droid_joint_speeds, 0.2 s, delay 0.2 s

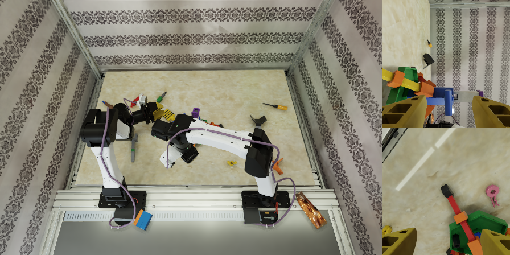R joints 67 112 103 -79 8 -66, 165 35 159, 13 -1 -99, 72 69 9, 58. L joints 3 118 40 78 71 -91, 381 151 140, 32 -95 0, -1 0 100, 43. Camera -173 -11 966, 49 2 -87, 0 -100 -2

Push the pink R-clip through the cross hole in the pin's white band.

[0.07, 0.53, 0.34, 0.37, 0.50, -0.64, 0.37, 0.00, 0.00, 0.00, -0.01, 0.00, 0.00, 0.53]
